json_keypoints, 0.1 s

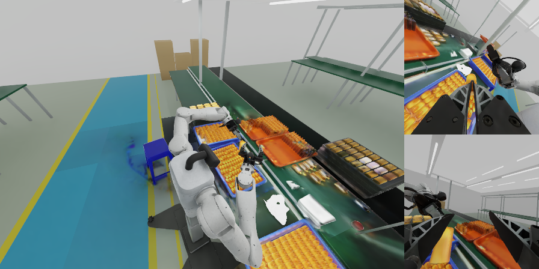R 457 68 380, 73 63 26, 63 -77 9, 82. L 458 173 334, 13 -91 -40, -71 -37 59, 5. Camera -131 -337 1024, 34 67 -67, 89 -45 0
{"right": {"points": [369.5, -7.1, 348.4, 425.1, 107.7, 375.2, 489.4, 28.9, 384.9]}, "left": {"points": [442.1, 281.7, 382.3, 448.8, 168.4, 341.2, 466.7, 177.7, 326.3]}}

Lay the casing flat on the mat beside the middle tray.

{"right": {"points": [351.1, 18.4, 331.5, 405.9, 134.8, 352.8, 471.0, 56.9, 365.3]}, "left": {"points": [442.1, 281.9, 382.3, 450.5, 169.5, 339.8, 464.8, 176.9, 327.9]}}
